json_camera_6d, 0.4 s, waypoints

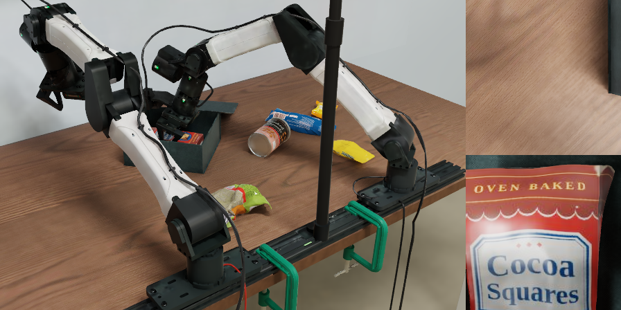R -153 -44 1427, -37 76 53, 26 -47 85, 90. L -354 -113 1314, 10 60 80, 98 10 -19, 91. Camera 696, 0 -87 -49
{"right": {"position": [-0.153, -0.044, 1.427], "rotation": [-0.894, -0.448, 0.026, 0.257, -0.465, 0.847], "gripper": 0.090}, "left": {"position": [-0.354, -0.113, 1.314], "rotation": [0.196, -0.797, 0.572, 0.976, 0.101, -0.193], "gripper": 0.091}}

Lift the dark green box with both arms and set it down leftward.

{"right": {"position": [-0.159, -0.098, 1.398], "rotation": [-0.871, -0.490, 0.041, 0.302, -0.469, 0.830], "gripper": 0.091}, "left": {"position": [-0.354, -0.113, 1.314], "rotation": [0.194, -0.797, 0.572, 0.976, 0.100, -0.192], "gripper": 0.091}}
